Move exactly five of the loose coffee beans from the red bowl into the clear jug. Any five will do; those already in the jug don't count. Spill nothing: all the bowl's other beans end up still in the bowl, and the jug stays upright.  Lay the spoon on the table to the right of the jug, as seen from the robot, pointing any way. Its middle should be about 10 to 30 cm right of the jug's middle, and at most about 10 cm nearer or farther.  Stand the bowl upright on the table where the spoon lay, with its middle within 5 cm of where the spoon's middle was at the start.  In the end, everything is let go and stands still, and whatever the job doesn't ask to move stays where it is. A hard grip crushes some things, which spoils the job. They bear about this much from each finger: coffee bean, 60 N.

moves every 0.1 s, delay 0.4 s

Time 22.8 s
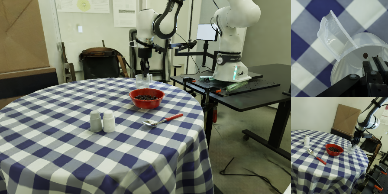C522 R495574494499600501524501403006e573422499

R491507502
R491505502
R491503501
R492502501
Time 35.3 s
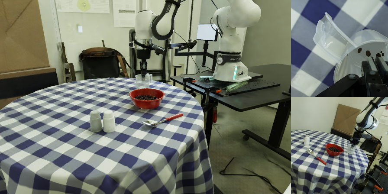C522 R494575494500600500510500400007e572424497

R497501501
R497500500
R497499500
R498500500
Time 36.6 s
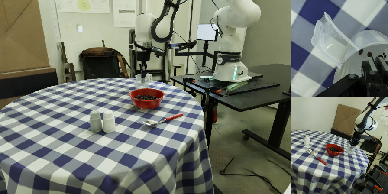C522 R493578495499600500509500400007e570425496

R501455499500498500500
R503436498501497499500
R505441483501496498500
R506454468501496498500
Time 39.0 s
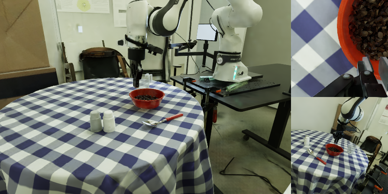C522 R486569449498600498533499405017e571428484

R503503490502502498500
R504503490502502498500
R504502491502502498500
R504501494503502498500
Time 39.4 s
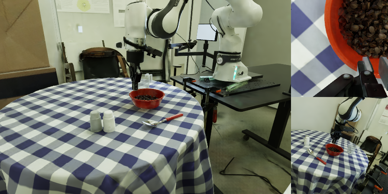C522 R484571444498600498534499406017e569430481

R504500497503502498500
R504500499502502498500
R504499500502502499500
R505499500502502499500
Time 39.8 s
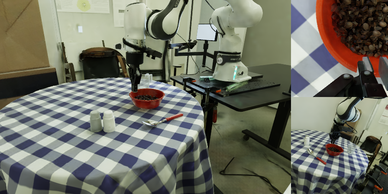C522 R484572442498600498534499406017e568431480

R504499500502502499500
R503499501
R500498502
R499499503
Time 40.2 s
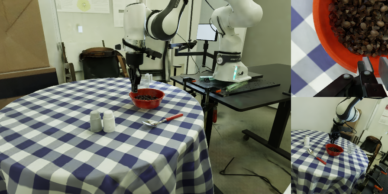C522 R484572441499600498534499406017e568432480

R499499503
R499499503
R500500502
hold
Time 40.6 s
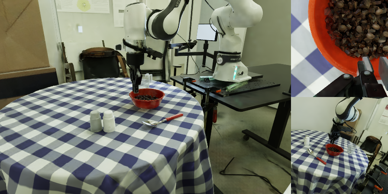C522 R485572441500600499532499405017e569432479

hold
hold
R504508501
R506514502
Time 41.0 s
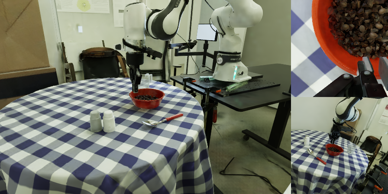C522 R485572441500600500532500405017e569432479

R507517503
R506519502
R503518500
R502516499
R501513498
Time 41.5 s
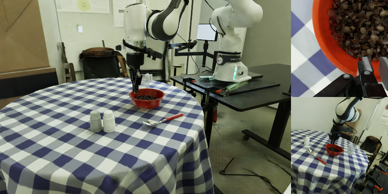C522 R486573442500600501533500405017e568432479

R501512497
R501511496
R501510496
R500510495
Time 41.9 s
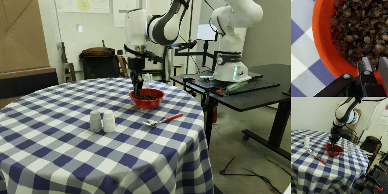C522 R487578443501600502533501405017e567434478

R500510495
R500508495
R500506495
R500505495
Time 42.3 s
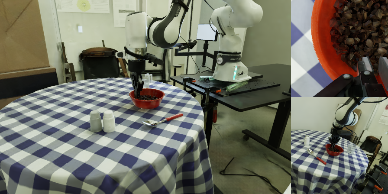C522 R487580444501600502533502406017e566435477

R499504495
R499504495
R500504496
R501503498
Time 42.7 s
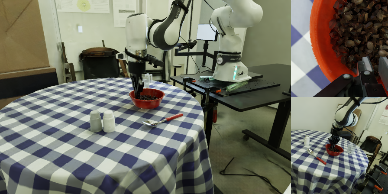C522 R487581444501600502533502406017e566436477

hold
R500500502499500500483
R500499502500499500483
R500499501500499499486
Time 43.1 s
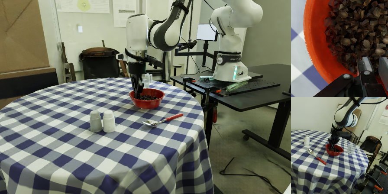C522 R487582442499600501532501405017e565436476

R501499500500499499493
R501499500500499499493
R501498500500499500493
hold
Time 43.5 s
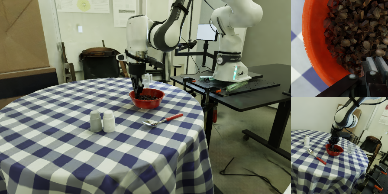C522 R487583442499600500532500405007e565436476

hold
hold
hold
hold
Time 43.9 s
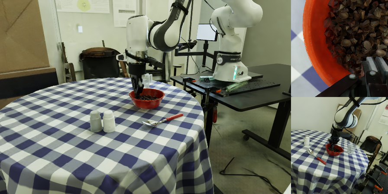C522 R487583442499600500533500405007e565436477

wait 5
R501489501500498499493
R501477501500496499493
R501457503501492499493
R501441507501488500493
R503439526501484500493
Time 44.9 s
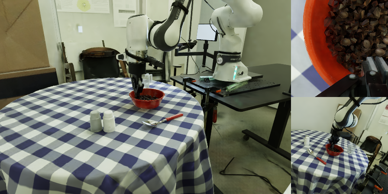C522 R487582442499600500533500406007e566436477

R505443545501482500493
R507463558502484500493
R507480562502486500493
R508493559502488500493
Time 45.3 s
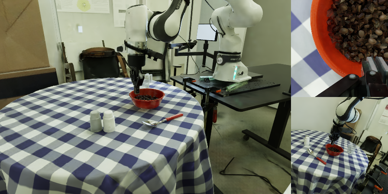C522 R487571441500600499541499409007e569431481

R506499541502491500493
R503500538502492501493
R501500540501491502493
R499500546501490502493
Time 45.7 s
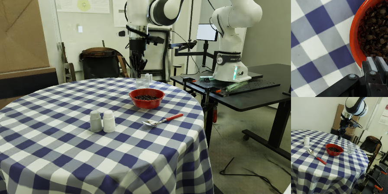C522 R488560455500600499555499416007e577422490

R497499538501493503493
R497498539501493503493
R498498541501492503493
R498498546501491503493
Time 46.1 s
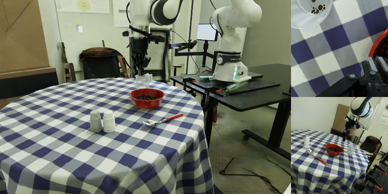C522 R492560467502600499562498422007e579420495

R497498537501493503493
R497503538501493503493
R497507540501491503493
R496508534501492502493
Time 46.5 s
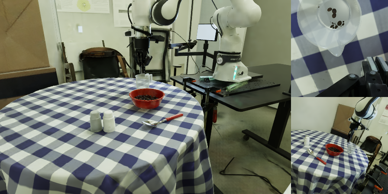C522 R493560478502600499568498426007e580419498

R495518526501495502493
R493525516501498502493
R492527509
R491530505
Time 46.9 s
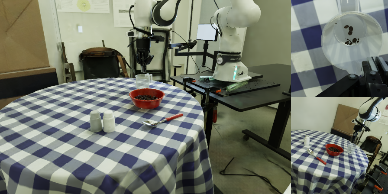C522 R495561488502600499573498432007e581418501

R489528503
R489525502
R488522501
R487519501
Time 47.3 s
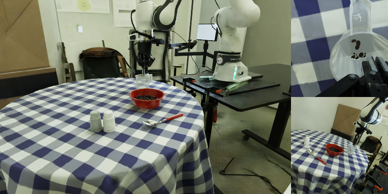C522 R496566493502600500576499434007e579419502

R487515501
R486514501
R486514501
R486515501
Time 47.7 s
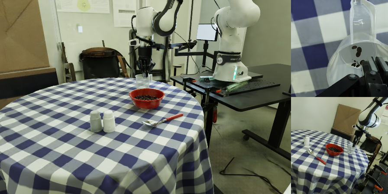C522 R497573494502600500576499435007e575421500

R485514501
R485511501
R485509501
R485507501
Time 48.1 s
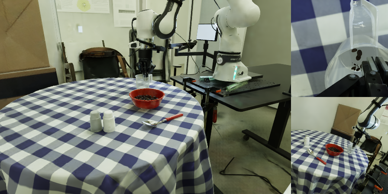C522 R497575494502600500576499435007e573422500

R485506500
R485505500
R488505501
R492505501
